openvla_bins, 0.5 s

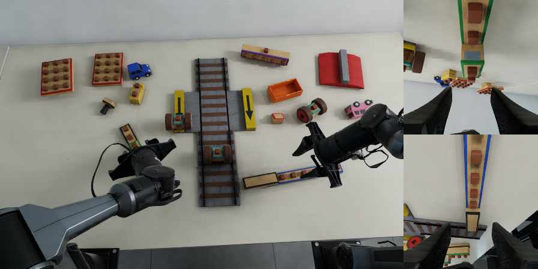R 259 77 772, -47 45 76, 21 89 -40, 57. L -162 40 763, -37 -25 89, -86 45 -23, 55. Camera 827, 0 -43 -90

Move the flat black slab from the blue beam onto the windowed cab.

125 135 141 125 127 130 142 128 128 128 128 128 128 143
